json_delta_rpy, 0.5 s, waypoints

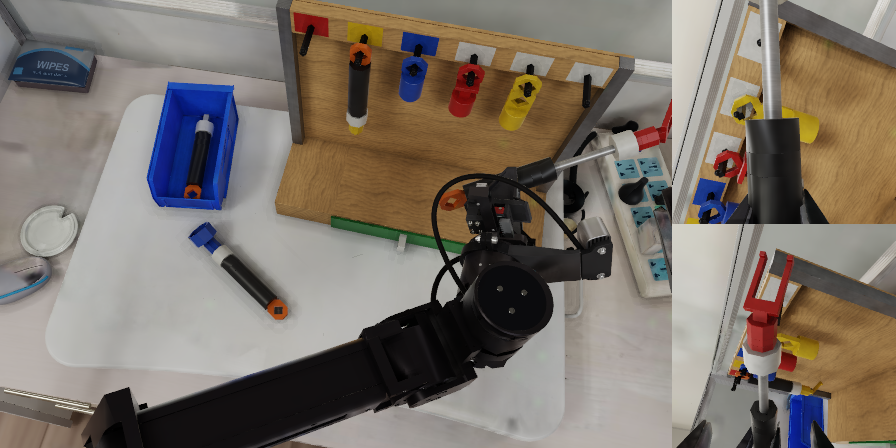R 417 -262 314, 83 55 -8, 11 -31 -94, 48. L 438 -121 277, 98 -13 -11, -16 -40 -90, 24. Camera 120 1 817, 40 8 -91, 19 -98 0

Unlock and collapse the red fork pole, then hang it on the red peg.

{"right": {"position": {"x": 9.7, "y": -9.1, "z": 7.4}, "rotation": {"roll": 6.5, "pitch": 6.9, "yaw": -2.9}}, "left": {"position": {"x": 9.2, "y": -10.0, "z": 12.7}, "rotation": {"roll": 10.7, "pitch": -2.9, "yaw": -2.4}, "grip": 0.00}}
